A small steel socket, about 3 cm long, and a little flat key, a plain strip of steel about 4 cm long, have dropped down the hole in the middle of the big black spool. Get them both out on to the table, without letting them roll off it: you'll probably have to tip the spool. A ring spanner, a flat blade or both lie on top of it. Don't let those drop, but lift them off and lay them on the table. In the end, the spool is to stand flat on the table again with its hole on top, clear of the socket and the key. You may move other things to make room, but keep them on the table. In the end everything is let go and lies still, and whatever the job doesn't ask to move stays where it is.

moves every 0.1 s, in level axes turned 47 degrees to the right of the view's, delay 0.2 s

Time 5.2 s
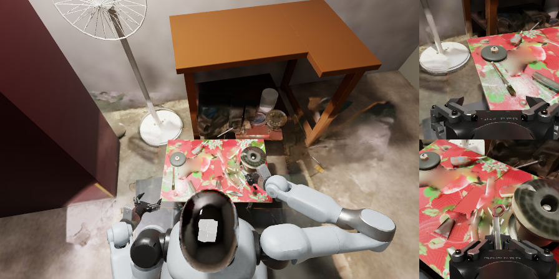C545 R539723501440579511519500598012e668636504 L472723389459559569586500551102e587686302

R503553500499498498490
R503543500499498498490
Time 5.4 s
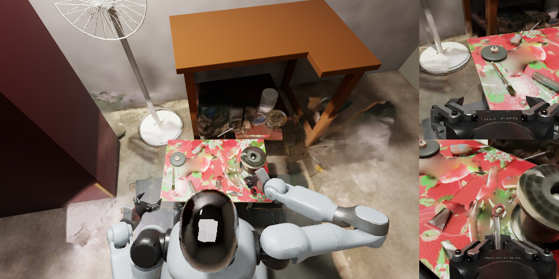C545 R538734502440579509516500599012e665639506 L472723389459559569586500551102e587686302

R502528500e494514501
R502518500e498511499
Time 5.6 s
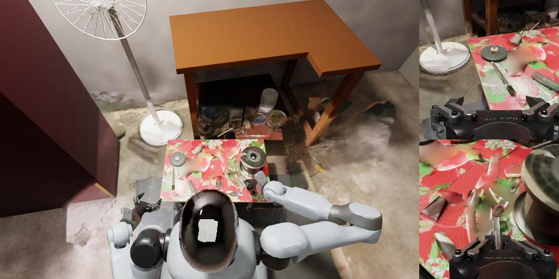C545 R538744502440580508514501599012e662643508 L472723389459559569586500551102e587686302

R501509499499501500516
R500503499499500500516
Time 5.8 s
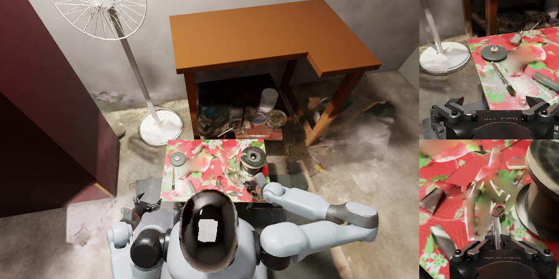C545 R539749502441580507513501599012e661645508 L472723389459559569586500551102e587686302

R500501501500500500513
hold
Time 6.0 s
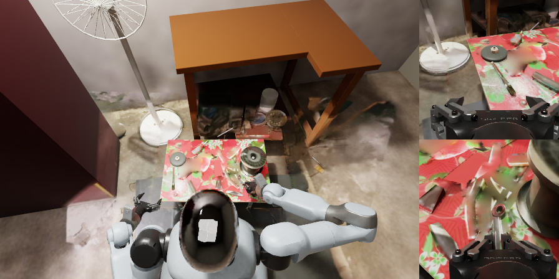C545 R539750502441580507513501599018e661646508 L472723389459559569586500551102e587686302

hold
hold
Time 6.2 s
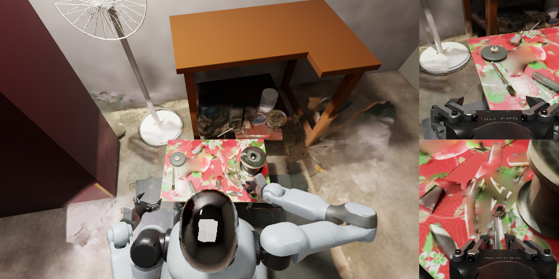C545 R539750502441580507513501599026e661646508 L472723389459559569586500551102e587686302

hold
R500485500
R500470500
R497475501
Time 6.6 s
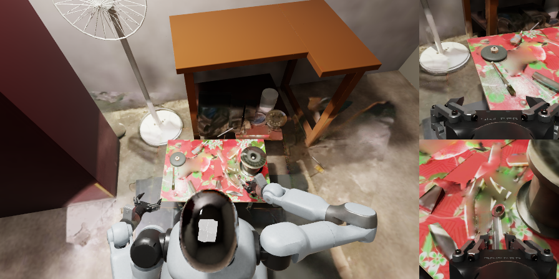C545 R539750502441581507513501599026e661645508 L472723389459559569586500551102e587686302

R497490501
hold
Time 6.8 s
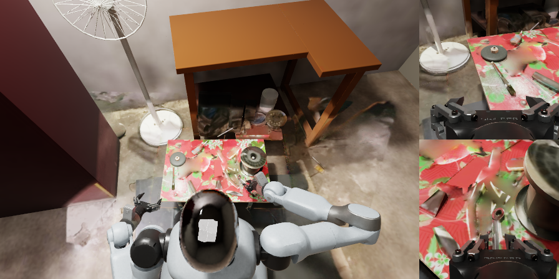C545 R540745502442581507514502599026e663644507 L472723389459559569586500551102e587686302

hold
R503496502497504504500
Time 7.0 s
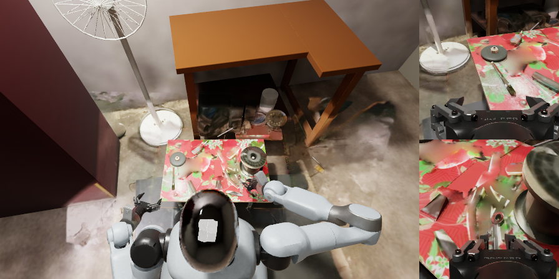C545 R539743502441580507513501599026e663643507 L472723389459559569586500551102e587686302

R506492505494508509500
R512490509489513514500
R516488511486516517500
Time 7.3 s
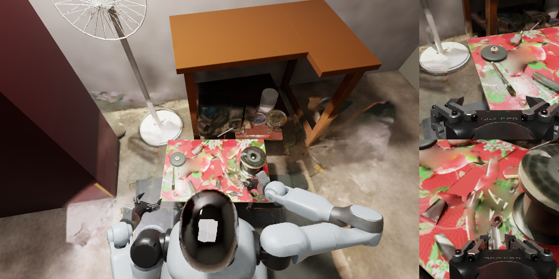C545 R539741503437577507517505598026e665642506 L472723389459559569586500551102e587686302

R519490513486517517500
R519491512486518517500
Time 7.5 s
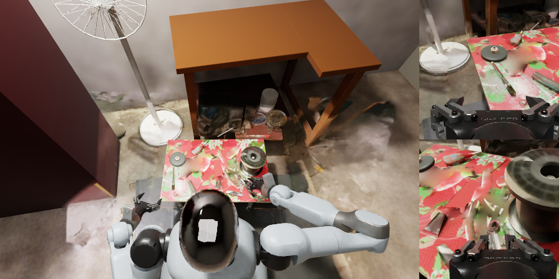C545 R540738505428569507526517595026e670639503 L472723389459559569586500551102e587686302

R518492512486518517505
R517493512485517518505
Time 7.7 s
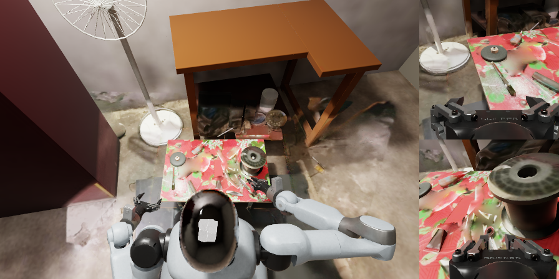C545 R543734507420559511534531589026e675636500 L472723389459559569586500551102e587686302

R515494513485517518505
R514495514486517517500
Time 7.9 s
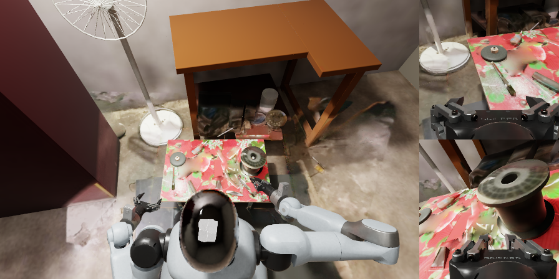C545 R546731510414548516540546580029e677634498 L472723389459559569586500551102e587686302

R510496513486517517500
R507497512486516518500
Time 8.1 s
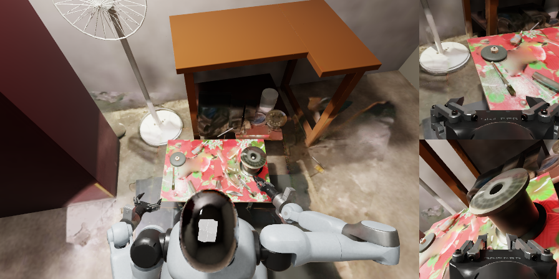C545 R548729513410537523542560568032e677635498 L472723389459559569586500551102e587686302

R505498512486516518500
R504500513486517518500
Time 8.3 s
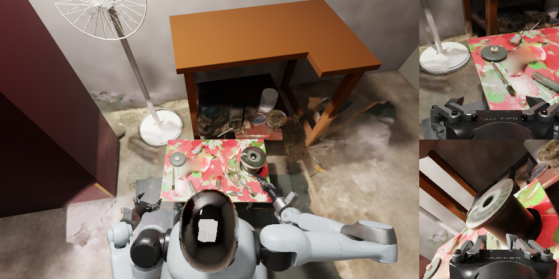C545 R549727516409530530542569559032e676636499 L472723389459559569586500551102e587686302

R500500513486516519500e493533498
R498500514486516519500e499539491
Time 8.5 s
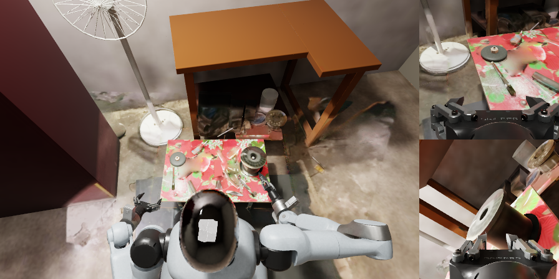C545 R551726520411518541536583542032e673642500 L472723389459559569586500551102e587686302

R500501516486517518500
R500501515486517519500
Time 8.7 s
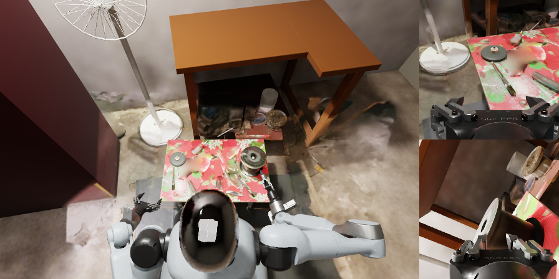C545 R550725522413512548530590533032e672646500 L472723389459559569586500551102e587686302

R499499514488516517500
R498499512489513515500e504539476
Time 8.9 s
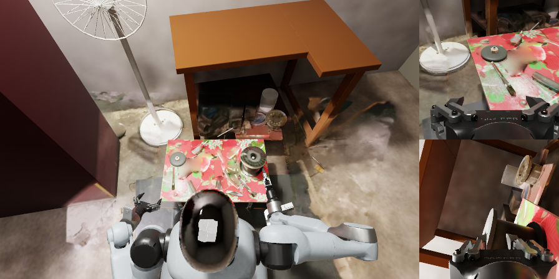C545 R550725527420504560517597516032e671656498 L472723389459559569586500551102e587686302

R498499509493509510500e508530475
R503502507495507506500
